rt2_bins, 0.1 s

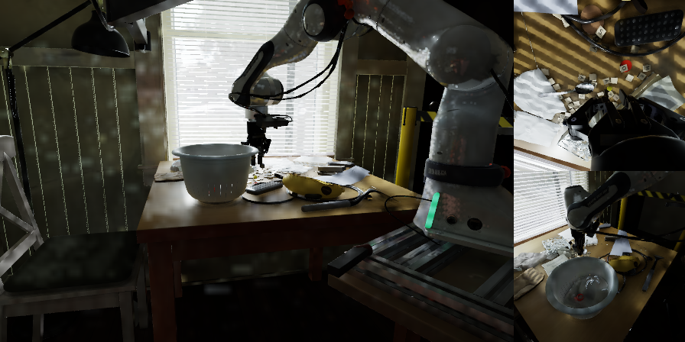R 730 -55 71, -1 -1 -100, -3 100 -1, 32. Camera -257 727 322, 76 -61 -22, -62 -78 1

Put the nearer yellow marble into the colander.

0 128 128 128 128 128 128 164
